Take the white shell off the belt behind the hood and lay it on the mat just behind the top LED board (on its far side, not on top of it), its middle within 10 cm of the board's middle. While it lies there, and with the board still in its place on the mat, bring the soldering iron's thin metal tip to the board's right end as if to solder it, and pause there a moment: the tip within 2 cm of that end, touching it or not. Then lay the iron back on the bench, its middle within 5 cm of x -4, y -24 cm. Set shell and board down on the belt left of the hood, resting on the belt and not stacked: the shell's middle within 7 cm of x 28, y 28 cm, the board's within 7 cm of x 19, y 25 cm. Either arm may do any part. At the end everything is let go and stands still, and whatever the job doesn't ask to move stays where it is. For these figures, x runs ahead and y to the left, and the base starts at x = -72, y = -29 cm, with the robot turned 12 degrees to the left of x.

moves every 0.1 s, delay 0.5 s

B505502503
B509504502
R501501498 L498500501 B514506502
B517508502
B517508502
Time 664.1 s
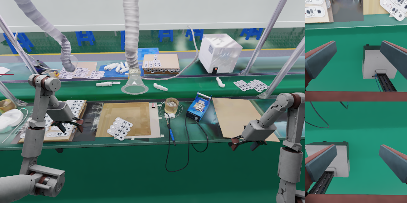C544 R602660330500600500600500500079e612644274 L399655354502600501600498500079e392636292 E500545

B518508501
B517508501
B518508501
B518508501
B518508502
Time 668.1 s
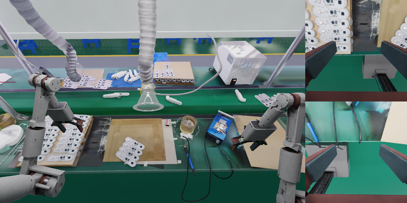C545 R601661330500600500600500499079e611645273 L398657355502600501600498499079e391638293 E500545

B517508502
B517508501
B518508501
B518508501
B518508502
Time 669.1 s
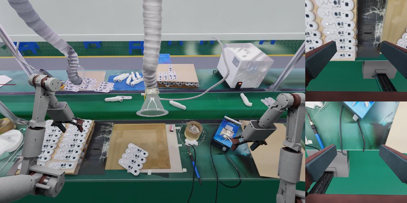C543 R602659334500600500600500500079e612643278 L399655357502600501600498500079e392635296 E500545

B517509501
B517508502
B518508502
B518508502
B518508501
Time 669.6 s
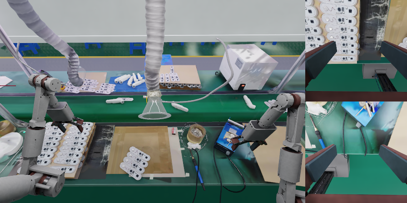C544 R602662330500600500600500499079e612646273 L399658355502600501600498499079e391639293 E500545

B518508501
B518508501
B518508502
B517508502
B517508502
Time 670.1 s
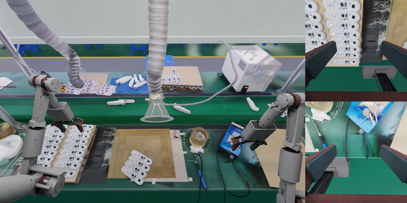C544 R603660335500600500600500500079e614644279 L400656358502600501600498500079e393636296 E500545

B517508501
B517508501
B518508502
B518509502
B518509502
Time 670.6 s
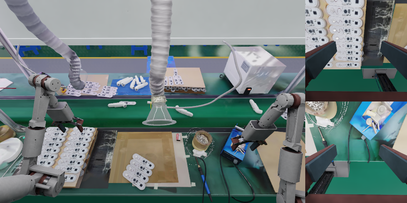C545 R604661331500600500600500499079e613645274 L400657357502600501600498499079e393637295 E500545

B518509501
B518508501
B518508501
B518508502
B517508502
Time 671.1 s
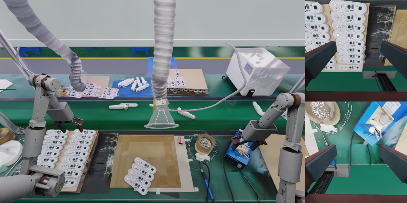C545 R605661330500600500600500500079e614645273 L401657353502600501600498500079e394637292 E500545

B517508502
B517508502
B518508501
B518508501
B513506501
